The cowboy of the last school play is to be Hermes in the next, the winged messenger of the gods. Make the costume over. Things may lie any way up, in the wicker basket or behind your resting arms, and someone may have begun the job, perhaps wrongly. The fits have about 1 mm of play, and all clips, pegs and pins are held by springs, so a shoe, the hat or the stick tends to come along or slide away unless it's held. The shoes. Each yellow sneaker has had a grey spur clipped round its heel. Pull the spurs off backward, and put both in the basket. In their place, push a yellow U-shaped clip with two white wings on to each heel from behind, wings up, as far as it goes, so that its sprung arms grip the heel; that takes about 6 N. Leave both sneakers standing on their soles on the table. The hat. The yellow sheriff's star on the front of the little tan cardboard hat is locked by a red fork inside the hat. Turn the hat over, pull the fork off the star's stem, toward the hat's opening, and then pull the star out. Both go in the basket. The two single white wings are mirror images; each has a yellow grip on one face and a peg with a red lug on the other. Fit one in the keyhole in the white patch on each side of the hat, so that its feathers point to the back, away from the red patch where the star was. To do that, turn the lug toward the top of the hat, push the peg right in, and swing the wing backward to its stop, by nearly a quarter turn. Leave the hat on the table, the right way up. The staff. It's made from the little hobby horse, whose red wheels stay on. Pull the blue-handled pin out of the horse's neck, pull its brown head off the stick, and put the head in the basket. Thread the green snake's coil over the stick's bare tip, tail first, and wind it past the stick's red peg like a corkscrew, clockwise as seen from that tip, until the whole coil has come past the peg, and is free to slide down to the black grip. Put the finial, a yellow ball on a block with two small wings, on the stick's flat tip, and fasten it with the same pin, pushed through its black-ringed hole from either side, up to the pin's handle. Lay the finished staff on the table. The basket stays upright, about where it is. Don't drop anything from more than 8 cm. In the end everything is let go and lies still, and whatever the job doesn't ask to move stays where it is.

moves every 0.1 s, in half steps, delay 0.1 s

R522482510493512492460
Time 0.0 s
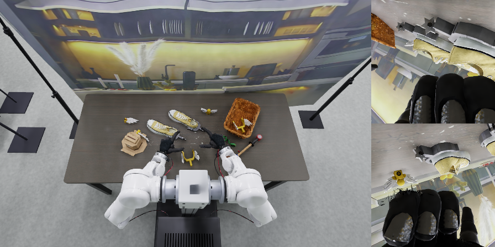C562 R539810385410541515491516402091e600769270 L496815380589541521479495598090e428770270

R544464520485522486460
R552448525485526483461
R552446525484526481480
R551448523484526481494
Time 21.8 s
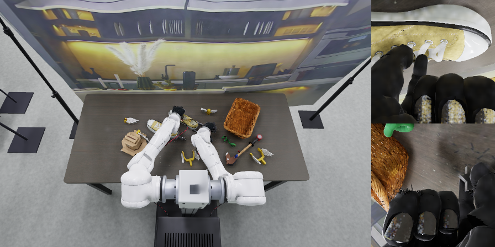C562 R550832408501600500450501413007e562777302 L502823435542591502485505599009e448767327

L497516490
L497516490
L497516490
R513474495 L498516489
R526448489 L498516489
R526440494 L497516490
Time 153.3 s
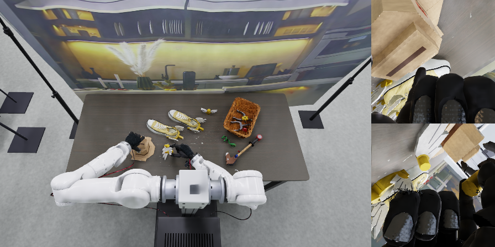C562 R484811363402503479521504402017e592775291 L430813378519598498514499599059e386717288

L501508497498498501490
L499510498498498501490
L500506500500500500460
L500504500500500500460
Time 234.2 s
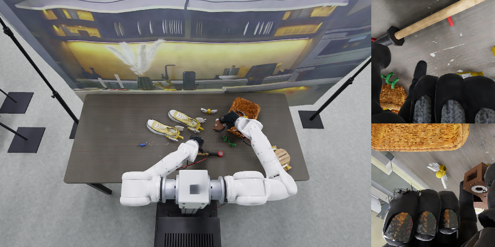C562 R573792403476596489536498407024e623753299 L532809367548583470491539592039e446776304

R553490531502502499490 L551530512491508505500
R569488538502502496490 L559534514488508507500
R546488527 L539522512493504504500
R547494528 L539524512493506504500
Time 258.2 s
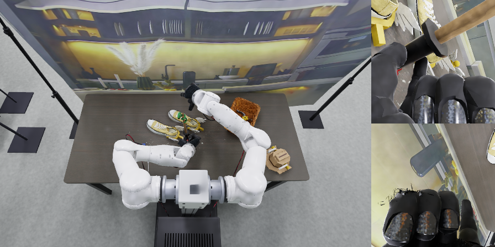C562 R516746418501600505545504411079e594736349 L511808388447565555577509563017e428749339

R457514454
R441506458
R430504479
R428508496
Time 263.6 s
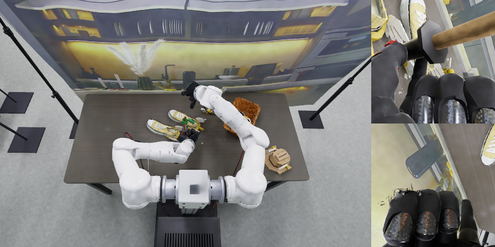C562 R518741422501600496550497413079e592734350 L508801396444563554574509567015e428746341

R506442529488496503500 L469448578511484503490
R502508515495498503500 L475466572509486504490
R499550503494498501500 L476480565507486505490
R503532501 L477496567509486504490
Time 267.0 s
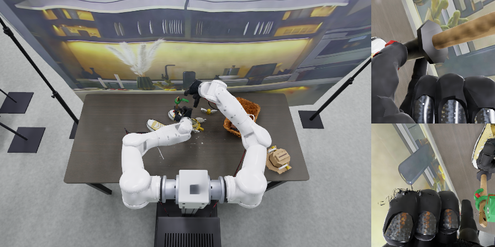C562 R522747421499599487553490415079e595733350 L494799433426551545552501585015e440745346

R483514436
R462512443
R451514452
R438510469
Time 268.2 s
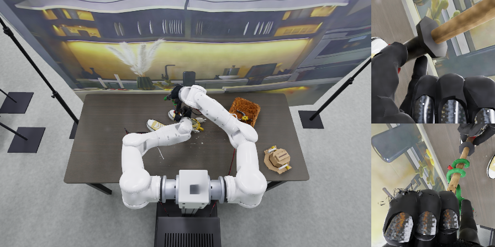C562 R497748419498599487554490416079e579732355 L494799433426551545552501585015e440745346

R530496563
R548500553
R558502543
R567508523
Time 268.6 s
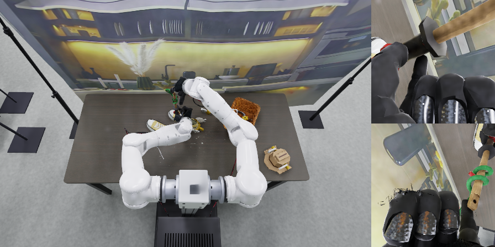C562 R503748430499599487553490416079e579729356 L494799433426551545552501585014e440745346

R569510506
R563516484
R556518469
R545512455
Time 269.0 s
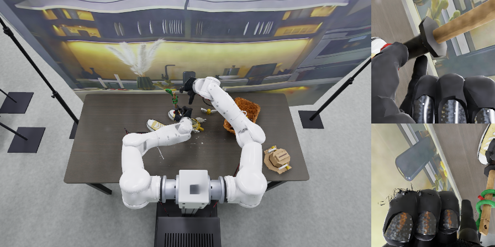C562 R516750430499599487553490416079e588731353 L494799433426551545552501585014e440745346

R532506451
R516500465
R510464478
R509428483
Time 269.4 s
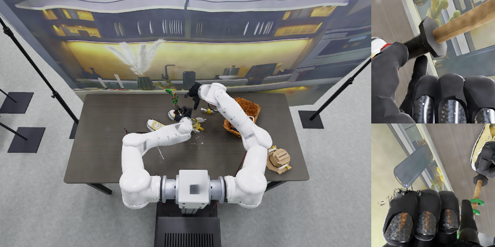C562 R522750422499599487553489416079e596734349 L494799433426551545552501585014e440745346

R503440494
R502476499
hold
hold
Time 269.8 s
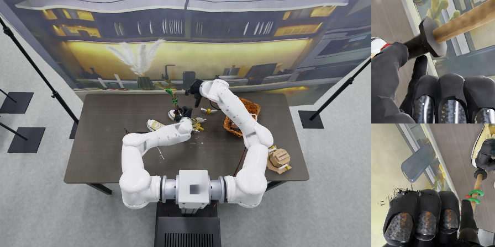C562 R523742421499599487553490416079e596731350 L494799433426551545552501585014e440745346

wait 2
R500514493493502509460 L501486474499500494490
R503528485489502516460 L505472449495500487490
R506536483486504520476 L509464437493500483490
R505522488492504514500 L510474457496502489490
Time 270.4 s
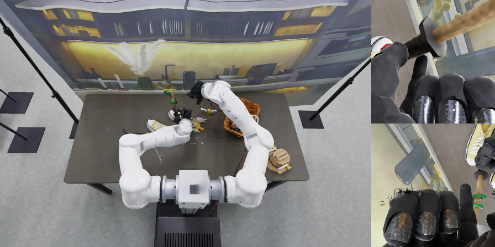C562 R523745418491598482553489416037e598733348 L494796427429556543552500585014e436745345

R505524488492504514500 L509488453500508500490
R502528483489502520500 L507494438501514509490
R505538481485504522500 L512498426500518512490
R506536483486506520500 L515502426503514505490
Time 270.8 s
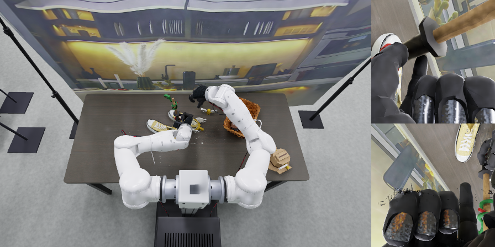C562 R524751415478594475552490415033e601739344 L496793416432555548557500582014e430745342

R506534483488504519500 L514506425505510497490
R506534483489504520500 L513510423504508495490
R505524488492504514500 L509508448501506497490
R505524488489504513500 L520512451499506494490e496522481
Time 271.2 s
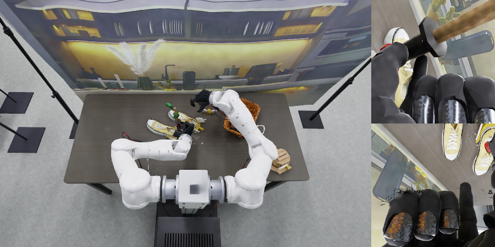C562 R524757412465588468551489415033e605744338 L499793402435554554563497578014e426747339

R503526485488502519500 L529512446501506490490e498526478
R506536483487504521500 L535520433497508488490
R506526490491504512500 L525514455498506492490
R505526488491504512500 L533520469493510500490
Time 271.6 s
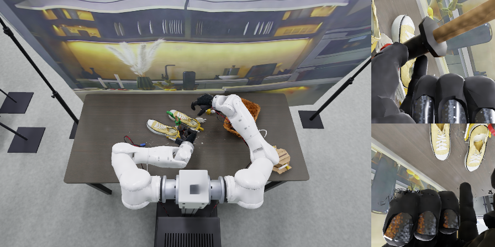C562 R525763409454580462551489414033e607748333 L504796392441558557566493575014e427751336

R503526485490504518500 L548528474490514503490
R507538480486504520500 L559538470489516504490
R507526489492502514500 L537526480492510502490
R507526489491504512500 L539528487491512505490
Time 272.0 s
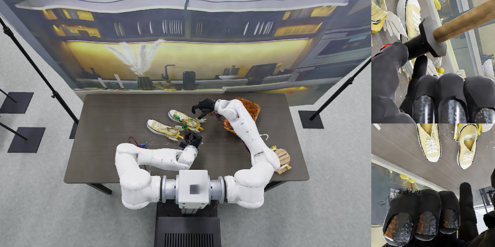C562 R525768406444572458550489414033e609752327 L513801387446560558572498569014e431753336

R504526486490504518500 L549536489489516509490
R506538483486504520500 L561542490487518510490
R507528489491504512500 L539526496492510507490
R507534484488504519500 L515510498
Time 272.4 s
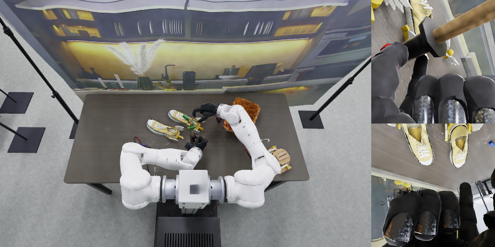C562 R526773403435561454550488414033e610755322 L522808384448562559578507562014e437755338

R505542476484506528500
R508540482487506517500
R507534484489504516500
R505528485489504520500
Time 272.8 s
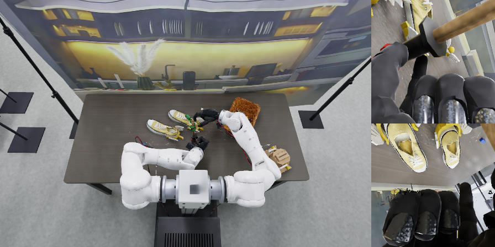C562 R526779399426547452549488413033e610759316 L523808384448562559579507561014e438755338

R506540483485504518500
R503522489493502511500
R503516494494502510500
R500516493494502510500
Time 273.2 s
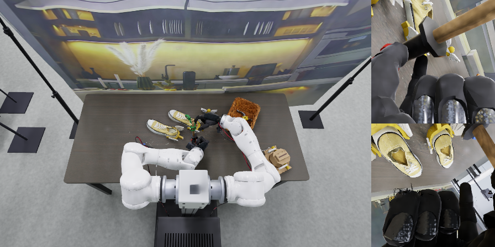C562 R527784396421535450548487413033e609761313 L523809384448562559579508561014e439755338

R502520492493504509500
R502514492493502509500
R502514492493502509500
R501516495495502507500
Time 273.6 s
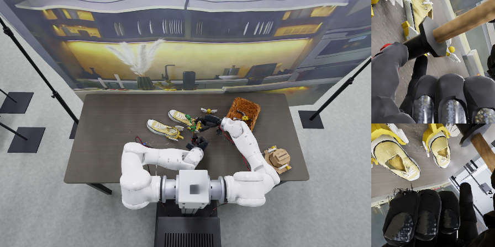C562 R528787395418528450548487413033e609762311 L523809384448562559579508561014e439755338

R500516493496502509500
R501508497497502506500
R502504499
hold
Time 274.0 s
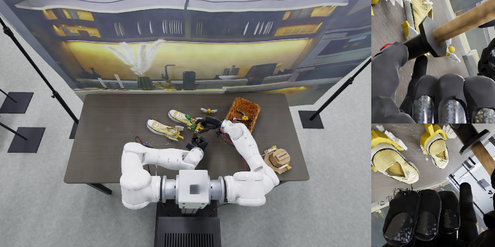C562 R528789394416523451548487413033e608763309 L523809384448562559579508561014e439755338

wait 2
R482506490
R470510481
R470508481
R476506484501498497500
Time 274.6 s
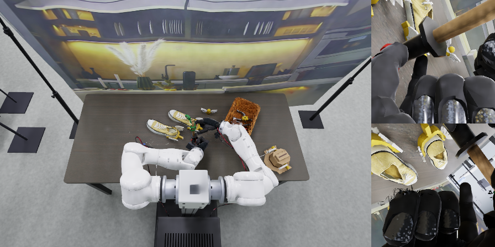C562 R524790392416523451547487413033e607764308 L523809384448562559579508561014e439755338

R479506487
R479504487
R482506490
R485504490
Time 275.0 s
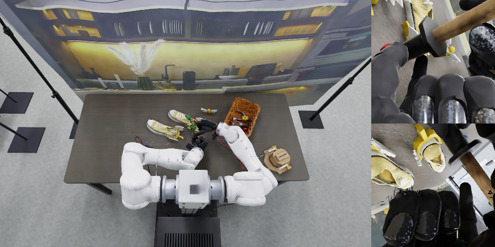C562 R521791390416524451547486413033e606765307 L523809384448562559579508561014e439755338

R485504490
R490502494
R494496497500500500489
R495490499500500500489
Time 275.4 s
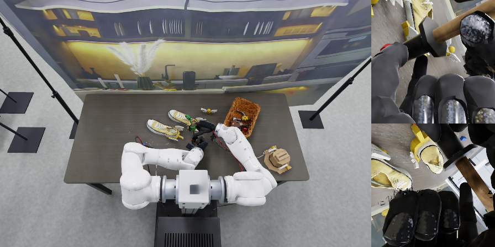C562 R519792388416524451547486413029e606766306 L523809384448562559579508561014e439755338

R496492498500500500476
R500498500500500500481
R501500502500500500493
R501500502500500500493
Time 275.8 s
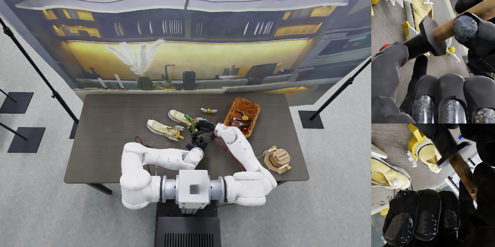C562 R518791388416523450548486413010e606766306 L523809384448562559579508561014e439755338

R500500500500500500493
R500500500
hold
R500500500
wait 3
R500500500 L500498500500500500528
L500498500500500500528
L500500500500500500520
hold
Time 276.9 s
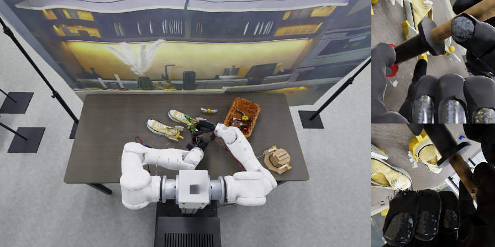C562 R518791388416523450547486413010e606766306 L524808384448562559579508561034e438755338

hold
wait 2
L496500505504510500500
L493500509510518497500
L489504509512520497500
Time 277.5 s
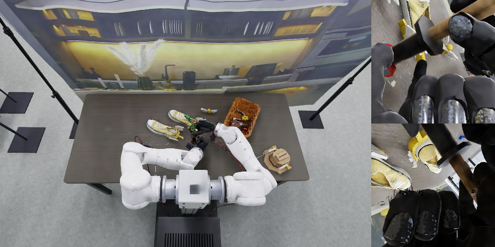C562 R518791388416523450548486413010e606766306 L524808385452561563582505557036e437754338

L490504506512520497500
L490504506512520497500
L488504507512520497500
L492504502506510499490
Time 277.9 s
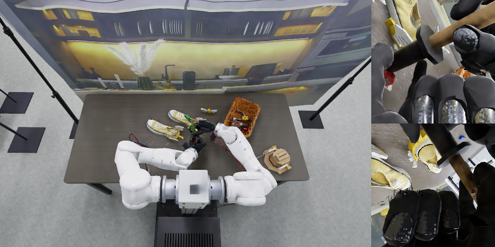C562 R518791388416523450548486413010e606766306 L522808387464555575589498545036e431751339

L494504501501502502490
hold
hold
hold
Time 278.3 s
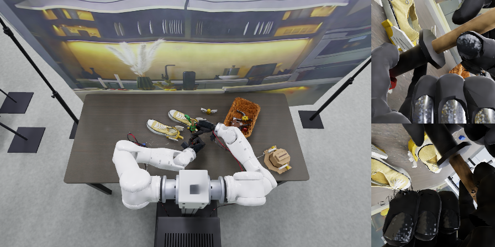C562 R518791388416523450548486413010e606766306 L521808387466554577591497542029e429749339

hold
L499502498500500500472
L499500498500500500472
L500500500500500500484
L500500500500500500484
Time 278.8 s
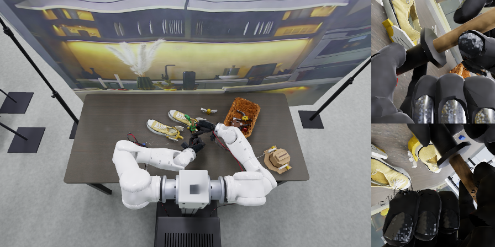C562 R518791388416523450548486413010e606766306 L521809387466554577591498542019e429749339

L500500500500500500484
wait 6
R500500500500500500520
R500500500500500500520
R500500500500500500513
R502502499
hold
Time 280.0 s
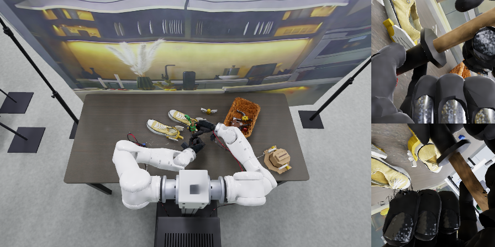C562 R518791388416523451548486413024e606766306 L521809387466554577591498542019e429749339

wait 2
R503510501
R504520502
R527510519
R550494531
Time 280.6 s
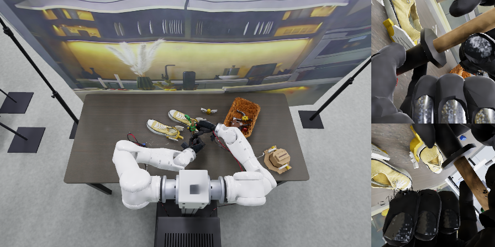C562 R519792388416523450548486413025e606766307 L521809387466554577591498542019e429749339

R540490528
R541496527501500495540 L497500506498494508490
R554500529501496490540 L493500511497488518490
R561498536502498487533 L496496514497488518490
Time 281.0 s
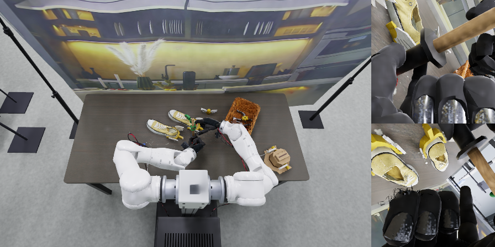C562 R528791393417525449549485414054e608763310 L520809387461553575589503545019e430750339

R559488533505498481517 L496496516496488521490
R561478529506496475507 L492498518495484524490
R550478526507496480500 L496496516497488518490
R535460521507494480500 L497498515496490516490
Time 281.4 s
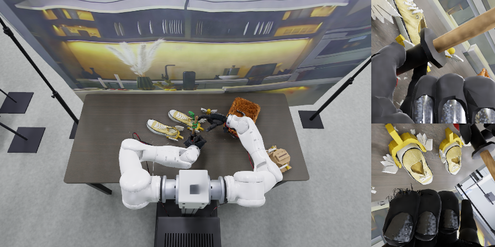C562 R540789399423537448548481415079e612758315 L519809390446548569583518553019e437751341

R531446517506492475500 L491500517496486521490
R526440517508494479500 L494498517497488518490
R516438511508492482500 L500500507498494508490
R507432505507490480500
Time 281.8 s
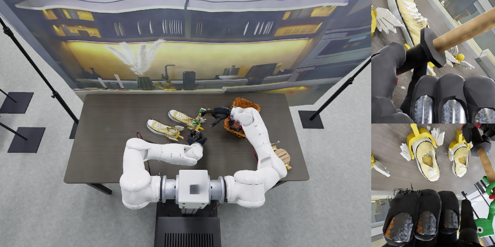C562 R546780402432550447549477416079e615752319 L518809393435543563576529558019e442751342

R502426508507490480500
R498426504507490480500
R493426500506490478500
R490426499507490480500
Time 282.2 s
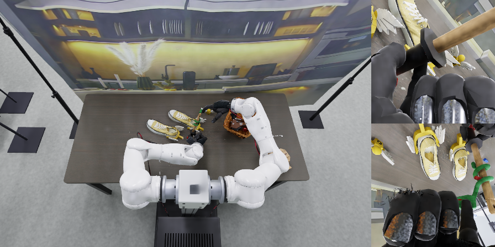C562 R546766403444562444551472419079e616745326 L518809393435543563576530558019e443752342

R486426496507488480500
R483426494507486477500
R481436495507488480500
R474444487507488477500
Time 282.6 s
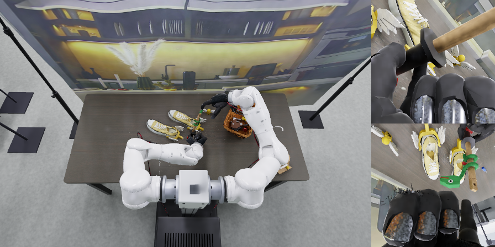C562 R544752402459571443553468422079e614738334 L518809393435543562575530559019e443752342

R473454481506488475500
R475464485508490482500
R478490485506494487500e508466509
R478508483506496490500e516470500
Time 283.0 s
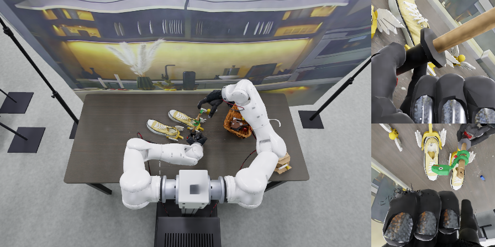C562 R539744399474578444554464424079e611733340 L518809393435543562575530559019e443752342

R483514480505496488500
R485512483504498491500
R487508487503498494500
R489506490501498495500e505482501
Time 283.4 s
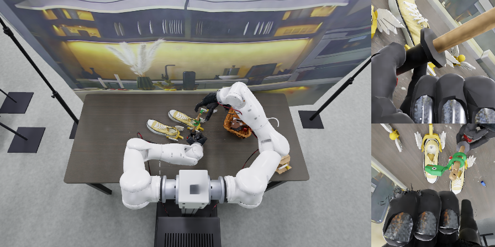C562 R536746395480582446553463424079e613729340 L518809393435543562575530559019e443752342

R489508490501498495500e508478502
R492506491503498494500
R489508490503498494500
R493504495
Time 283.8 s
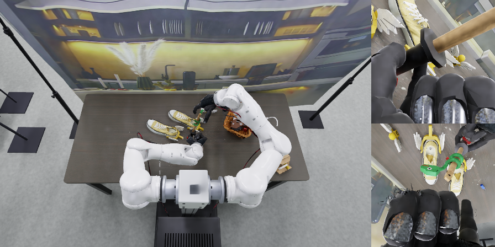C562 R534747393484583447553462424079e614727340 L518809393435543562575530559019e443752342

R496502498
Re504490500
Re504490500
hold
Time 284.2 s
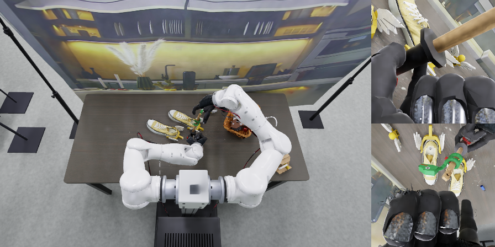C562 R533747393485584447553462424079e613726341 L518809393435543562575530559019e443752342

hold
hold
R492520521
R483538542
R487534533
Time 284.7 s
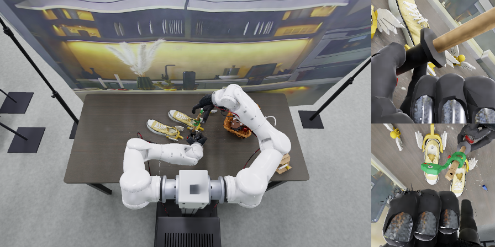C562 R532749396485584448552462424079e613726341 L518809393435543562575530559019e443752342

R500538532
R507546544
R508540533
R519540524
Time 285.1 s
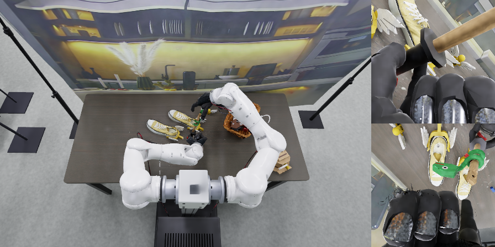C562 R532757403485584448552462424079e609729343 L518809393435543562575530559019e443752342

R531548528
R527540519
R528524509
R535518508
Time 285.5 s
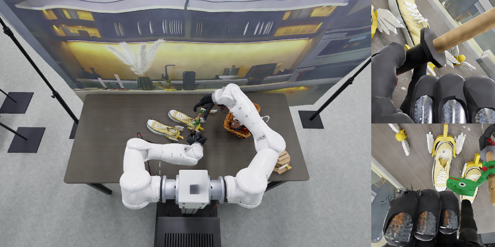C562 R536764408485584447553462424079e610730342 L518809393435543562575530559019e443752342

R544518504
R541512499
R536506490
R533506485
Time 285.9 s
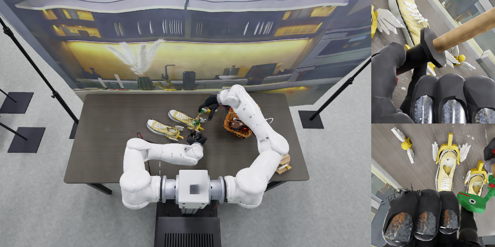C562 R544767408485584447552461424079e613731339 L518809393435543562575530559019e443752342

R529504478
R529504474
R522502471
R520502467
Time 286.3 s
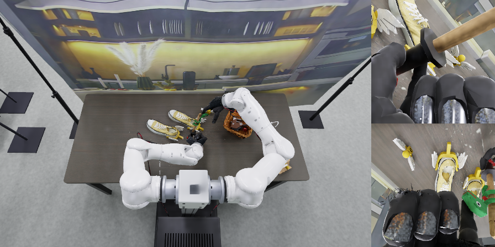C562 R550768404485584447552461424079e618730334 L518809393435543562575530559019e443752342

R511498463
R508496463
R503484466
R503474470
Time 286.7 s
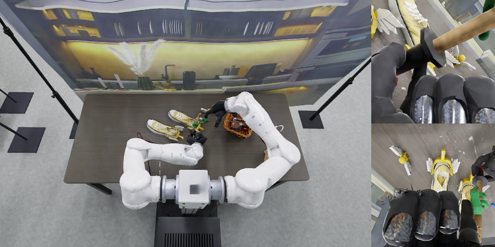C562 R552767397485584447552461424079e623729329 L518809393435543562575530559019e443752342

R510444494
R518418515
R513440518
R503480510
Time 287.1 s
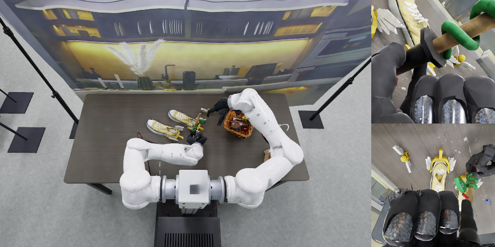C562 R554756395485583447552461424079e624726329 L518809393435543562575530559019e443752342

hold
hold
R504524519503508498460
R508546537506518499460
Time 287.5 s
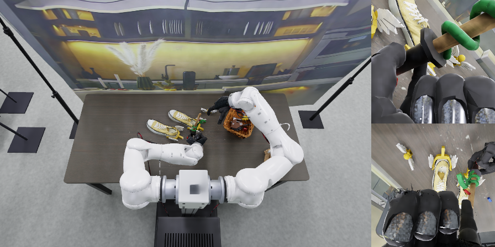C562 R555756397484584448551462423067e624726330 L518809393435543562575530559019e443752342

R508558542506522499473
R505540527503514498491
R505540527504514500500
R505548541509518499500
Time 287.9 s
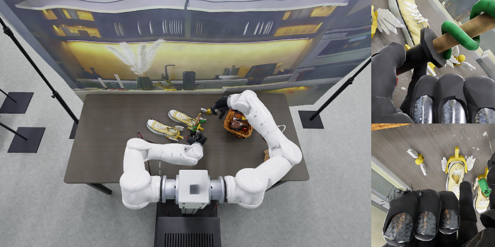C562 R556764404479587455541466415027e623729329 L518809393435543562575530559019e443752342

R508560542506522499500
R504542526503514498500
R505542527503514498500
R505548541508518498500
